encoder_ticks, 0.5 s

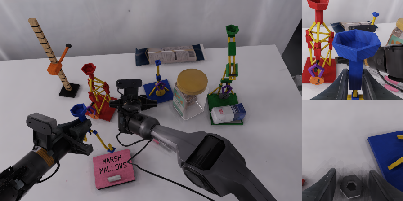R joints 53 149 -118 -58 44 88, 504 69 18, 77 -4 -64, -5 -100 0, 38. L joints -1 74 -19 52 -43 -49, 316 191 176, 82 -49 -31, -45 -87 18, 13. Camera 3 5 707, 58 1 -82, -4 -100 -4
2656,3738,708,1385,2552,3048,38,2040,2888,1830,2642,1557,1492,13

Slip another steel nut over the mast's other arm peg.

2655,3738,709,1393,2546,3040,25,2040,2888,1830,2642,1557,1492,11
